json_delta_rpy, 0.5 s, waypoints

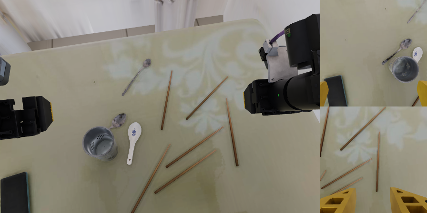R 288 -219 256, 37 1 -93, -2 -100 -1, 32. L 278 275 303, 46 -2 -89, 1 -100 2, 93. Camera 97 19 698, 40 -4 -92, -9 -100 0

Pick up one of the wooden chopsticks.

{"right": {"position": {"x": 70.0, "y": 130.1, "z": -138.3}, "rotation": {"roll": -0.2, "pitch": 11.6, "yaw": -8.8}, "grip": 0.33}}
